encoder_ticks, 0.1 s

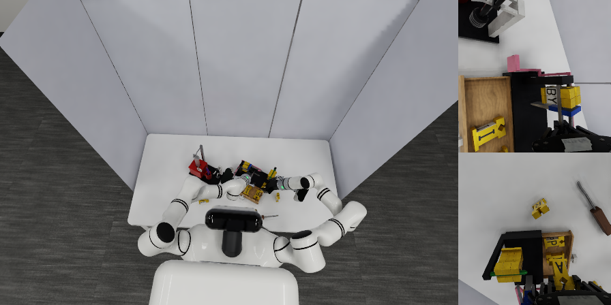R joints 30 75 -129 -85 88 47 142, 372 -160 163, 24 48 -85, -89 46 1, 36. L joints -75 -121 156 51 -16 -42 -171, 467 -92 125, 63 -30 -71, 64 -32 70, 8. Camera -151 -2 1458, 48 3 -88, 7 -100 0
2393,2896,586,1079,3045,2588,3663,36,1193,673,3827,2629,1860,1574,103,8

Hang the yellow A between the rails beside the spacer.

2393,2896,586,1079,3045,2588,3663,24,1182,663,3824,2631,1855,1590,111,0
